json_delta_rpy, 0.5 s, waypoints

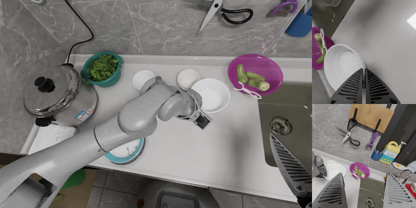R 455 -242 369, 92 -8 -37, 6 -93 35, 118. L 616 -45 103, 36 -29 -89, -68 57 -46, 5. Camera 357 1 694, 39 20 -90, 16 -98 -15

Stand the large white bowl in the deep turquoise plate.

{"left": {"position": {"x": -109.4, "y": 169.8, "z": 14.4}, "rotation": {"roll": 1.7, "pitch": 0.7, "yaw": 7.2}, "grip": 0.00}}
